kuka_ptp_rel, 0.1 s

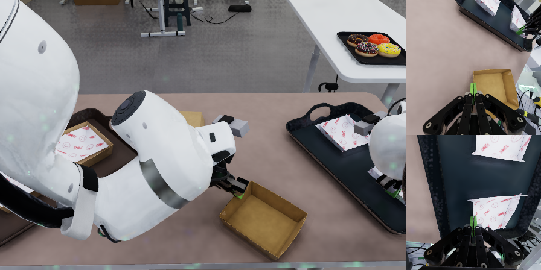R joints -20 -41 30 -171 14 140 -30, 323 -426 35, 9 -18 -98, 42 -88 20, 4. L joints -47 6 -15 -138 -78 175 55, 326 -74 35, 16 -56 -82, -65 -68 34, 2. Camera -82 17 564, 75 -2 -66, -3 -100 0

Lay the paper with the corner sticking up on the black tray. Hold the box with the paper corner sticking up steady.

R: PTP_REL {A1 -0.02, A2 -0.05, A3 0.17, A4 -0.03, A5 -0.11, A6 0.04, A7 0.00}
R: GRIP(21.7)
L: GRIP(2.3)
